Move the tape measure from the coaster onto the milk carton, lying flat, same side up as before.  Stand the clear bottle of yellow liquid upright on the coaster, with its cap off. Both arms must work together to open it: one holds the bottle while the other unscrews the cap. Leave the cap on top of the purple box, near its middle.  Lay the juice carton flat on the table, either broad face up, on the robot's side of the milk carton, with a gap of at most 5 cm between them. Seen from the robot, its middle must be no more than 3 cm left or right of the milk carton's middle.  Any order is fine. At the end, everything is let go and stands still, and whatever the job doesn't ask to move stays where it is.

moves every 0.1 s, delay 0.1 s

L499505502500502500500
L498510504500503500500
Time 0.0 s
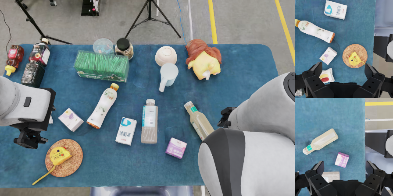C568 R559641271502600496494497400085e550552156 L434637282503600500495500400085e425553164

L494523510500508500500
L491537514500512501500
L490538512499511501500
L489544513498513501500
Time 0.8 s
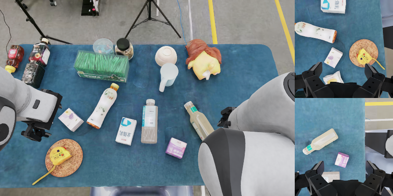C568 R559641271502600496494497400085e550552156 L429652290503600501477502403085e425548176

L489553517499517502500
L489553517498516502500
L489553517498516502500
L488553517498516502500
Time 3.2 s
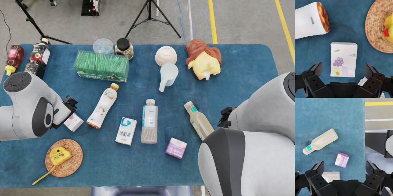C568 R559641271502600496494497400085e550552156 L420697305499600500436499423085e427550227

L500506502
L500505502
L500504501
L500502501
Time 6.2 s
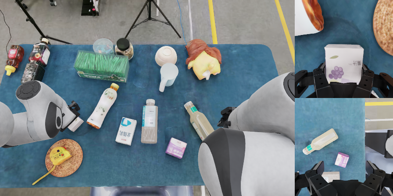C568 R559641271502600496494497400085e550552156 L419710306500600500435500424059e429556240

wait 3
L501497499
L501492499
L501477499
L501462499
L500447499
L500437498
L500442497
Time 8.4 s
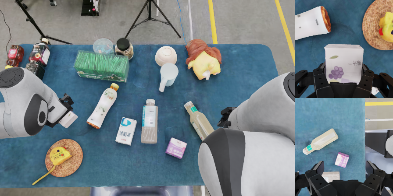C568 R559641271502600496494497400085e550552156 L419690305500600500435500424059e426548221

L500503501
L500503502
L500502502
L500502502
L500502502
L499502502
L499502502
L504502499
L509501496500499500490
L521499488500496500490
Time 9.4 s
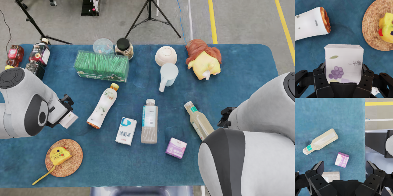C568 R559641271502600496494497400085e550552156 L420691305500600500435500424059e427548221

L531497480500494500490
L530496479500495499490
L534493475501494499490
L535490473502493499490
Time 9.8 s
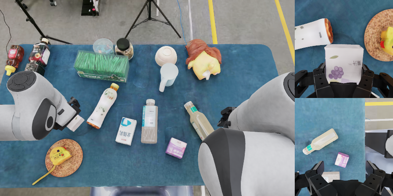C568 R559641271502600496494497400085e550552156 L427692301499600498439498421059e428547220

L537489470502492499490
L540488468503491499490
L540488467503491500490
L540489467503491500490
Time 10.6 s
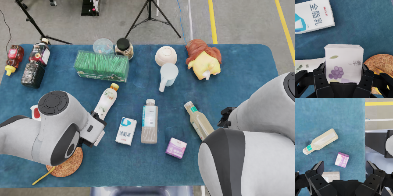C568 R559641271502600496494497400085e550552156 L450690285499600498453497412059e430545207

L539501469503490498490
L540502470503490498490
L540504470503490498490
L540504470502490498490
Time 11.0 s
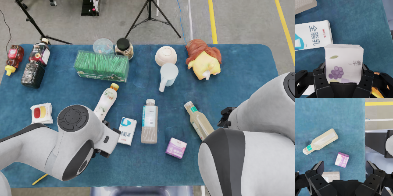C568 R559641271502600496494497400085e550552156 L462691276498600498460497408059e432545204

L540505471502490497490
L539509472502490497490
L537514473502490498490
L529514478501492498490
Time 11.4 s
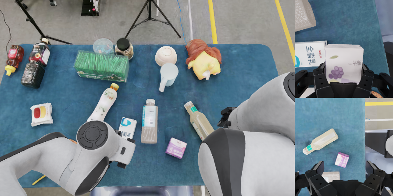C568 R559641271502600496494497400085e550552156 L474693268498600499468499405059e434545203

L521522484500493498490
L515526490500494498490
L510528493500495498490
L506528496500497499490
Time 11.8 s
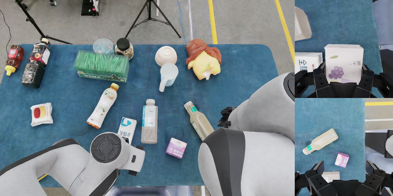C568 R559641271502600496494497400085e550552156 L481698263499600500473500404059e438546208

L503525499
L502521502
L502517504
L503514505
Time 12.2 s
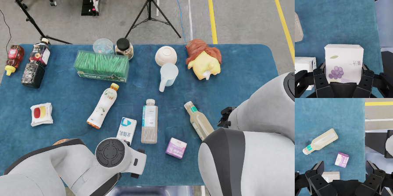C568 R559641271502600496494497400085e550552156 L481705261498600500474499403059e442548216

L503511506
L502510506
L502511506
L503510505
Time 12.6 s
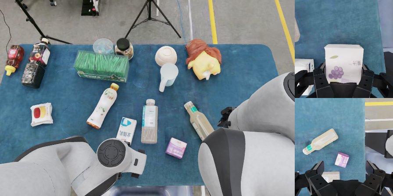C568 R559641271502600496494497400085e550552156 L481708261498600500474499403059e443549221

L503507504
L504505503
L505502503
L505501504
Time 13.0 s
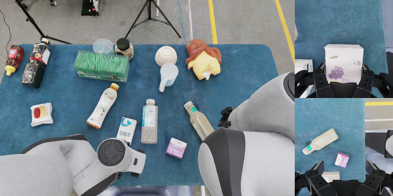C568 R559641271502600496494497400085e550552156 L481710261498600499475499403059e444550224

L504500504
L503501503
L502501502
hold
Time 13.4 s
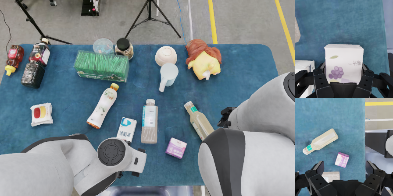C568 R559641271502600496494497400085e550552156 L482710262499600500475500403059e444550224

hold
hold
hold
hold
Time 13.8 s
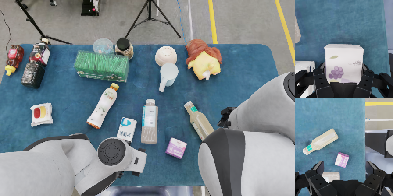C568 R559641271502600496494497400085e550552156 L482710262500600500475500403059e444551225

R500503502499502499500 L499499500500500500517
R500506505499504498500 L499499500500500500517
R500514512497510496500 L499499500500500500517
R501522520496515493500 L499500500500500500511
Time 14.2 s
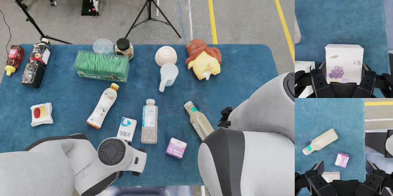C568 R559641271502600496492497400085e549552157 L482710262500600500475500403069e444551225

R502530527494520490500
R504535533493523488500
R505538537492524488500 L499494499
R505539539491525488500 L499489499
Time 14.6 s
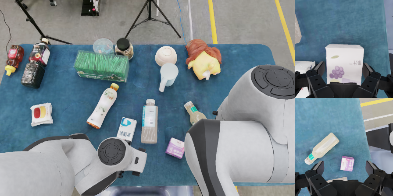C568 R559648276509599492473495404085e548549167 L482710262500600500475500403076e444550224

R504539540491525488500 L496474499
R504539541491525488500 L492461499500499501500
R503538541492525488500 L479454500500496502509
R503538540493525489500 L467453500500493503509
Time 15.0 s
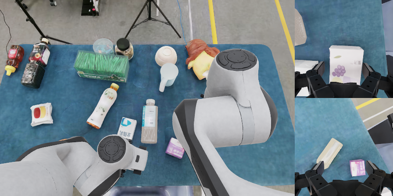C568 R559658285517597481450492414085e548545188 L484705263501600499478499402077e442549218

R502529532494519492500 L467463498501495503507
R503527528494517492500 L458474496500492503500
R503526526493517492500 L452483496500489503500
R503525524493516491500 L449489496499487503500
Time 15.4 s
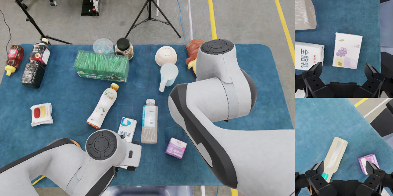C568 R560667293520594474433493426085e551547206 L476695265498600500486500401085e436545203

R502531526493516491500 L447491497498485504500
R502538527493516491500 L446491496498484504500
R501541527494516492500 L449491497499484504500
R501544526494515492500 L448492497499483505500
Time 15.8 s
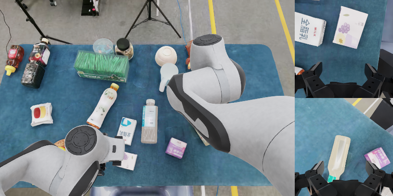C568 R560675299522592467422495437085e554551220 L462693265495600498501498400085e433545196

R501545526494514492500 L446494497499483505500
R501543524494513492500 L448496497499483505500
R501535520495510493500 L447499497499483505500e515503486
R502527517495507494500 L447502497500483506500e520503492
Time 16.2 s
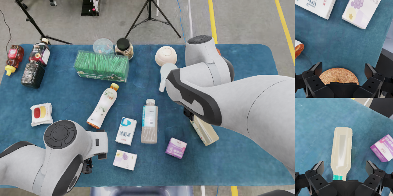C568 R560687305521589460414497449085e556558234 L448692267492600496518497402085e433545192

R502519513496505495500 L450503496500484506500
R502511510497504495500 L451505494499484505500
R502506507498502496500 L453506494499483504500
R503503504498501496500 L456507495499484503500
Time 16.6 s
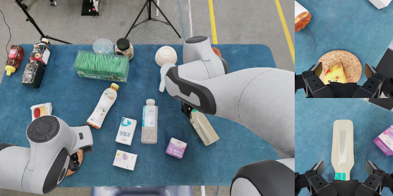C568 R560692308520588457412498453085e557563240 L435693268488599494532498405085e438546193

R503502503498501496500 L468506495500488503500
R503502502498501496500 L473507496500490503500
R503502502498501497500 L478507496499492503500
R502503502 L480508497499493503500
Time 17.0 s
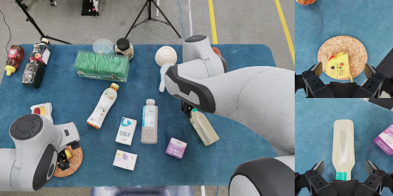C568 R560692309521587456411499454085e557563241 L422694268486599492547499411085e440546196

R501503502 L482508497499493502500
R501502501 L485507498499494501500
L488506499499495501500
L493505500499497501500
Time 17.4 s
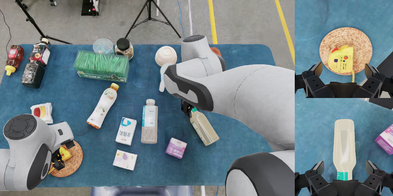C568 R560693309523586455411500454085e557565243 L417695267485598491552500415085e439546198

L494505501499497501500
L494505501499497501500
L492505501499497501500
L493504501499497500500
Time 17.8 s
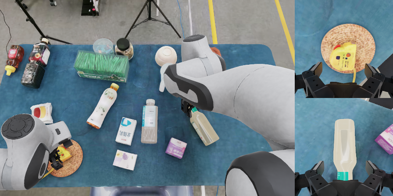C568 R560693309523586455411500454085e557565243 L414695267484598490555501416085e439546200

L495504501
L498504501
L500503500
L500503500
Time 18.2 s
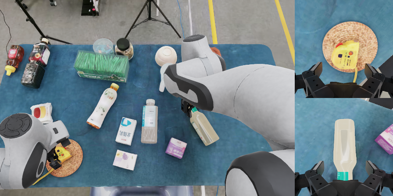C568 R560693309523586455411500454085e557565243 L413696268484598490557501418085e439546201

L500503500
L500503500
L500502500
hold
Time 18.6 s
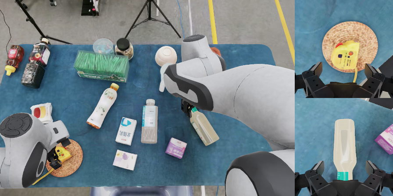C568 R560693309523586455411500454085e557565243 L413696267484598489557500418085e438546202

hold
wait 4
R499500498
R499501498
hold
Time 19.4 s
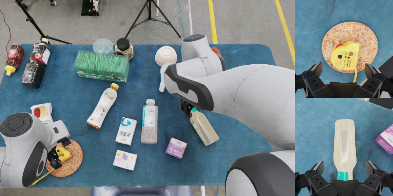C568 R561693309523586455411500454085e557565243 L413696268485598489557500418085e438546203

hold
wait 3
R501506497
R503513492
R506522488 L500508500
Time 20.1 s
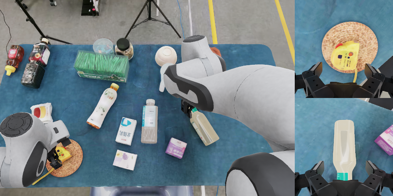C568 R561693309523586455411500454085e557564243 L413696268485598489557500418085e438546203

R509530486 L501516500500498501500
R511533487 L501525499
R512534488 L504532497
R510530493 L506532498499499496500
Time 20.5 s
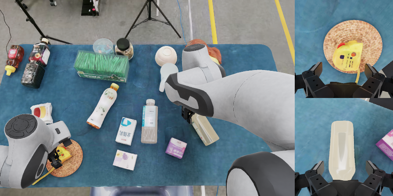C568 R562699303522586454411498454085e557565243 L411699268480598490557503418085e436546207

R509526496 L507529500498498495500
R507521500 L507522503499498495500
R506517502 L506517504499498496500
R505514504 L506512505499499497500
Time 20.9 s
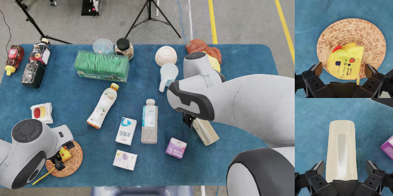C568 R563704300522586454411498454085e558565244 L411706266481598489557502418085e428547216

R505513504 L505508504
R505512505 L503506503
R505511505 L501504502
R504511505502500499460 L500503501499499499460
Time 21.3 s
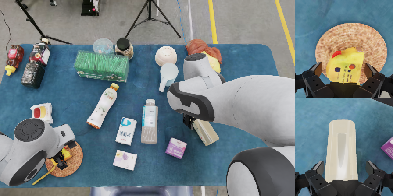C568 R563705299522586454411498454085e558566244 L413708267483598489557501418085e423548220

R504511505502500499460 L500503500499499499460
R504510505502500499460 L500503500499499499460
R504509504501501499460 L500503500499499499460
R502507503501501499460 L499502500499499499460
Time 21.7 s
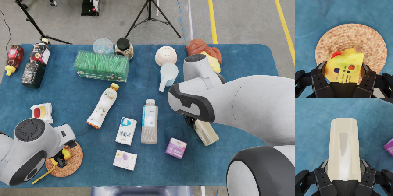C568 R564706300523587455412499453061e558566244 L413708267483598489558501418064e422548220

R501507502501501500460 L499501500499499499460
R501507502500501500460 L499501500499499499460
R501507502500500500460
R501507502
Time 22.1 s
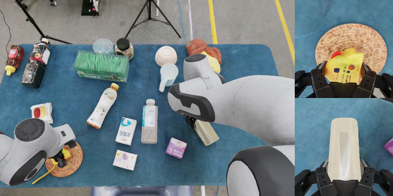C568 R564706300523587456411500454059e558566244 L413708267483598489558501418064e422548220

R501507502
R501507502
R501507502
R501501502 L499495500
R501496502 L499488500
R501479502 L499472500
R501462502 L499456499
R501453502 L497455497501504504490e562493430
